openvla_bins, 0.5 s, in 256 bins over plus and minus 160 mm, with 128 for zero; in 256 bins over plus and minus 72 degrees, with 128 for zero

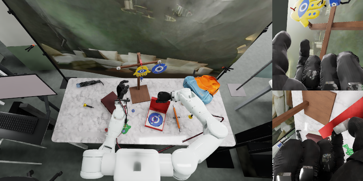R 207 88 1192, 5 36 93, 96 23 -14, 18, tips -19 -150 180, -16 -168 173, -14 -128 91, -2 -131 77, 6 -133 70. L -64 -51 1049, 61 -50 -62, -17 -84 51, 23, tips -32 148 194, -15 167 190, -29 126 96, -17 127 82, -2 122 75. Camera 1291, -1 -49 -87

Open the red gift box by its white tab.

132 119 138 126 127 129 31 128 128 128 128 128 128 128 128 128 128 128 128 128 128 128 128 128 128 128 128 128 68 128 128 128 128 128 128 128 128 128 128 128 128 128 128 128
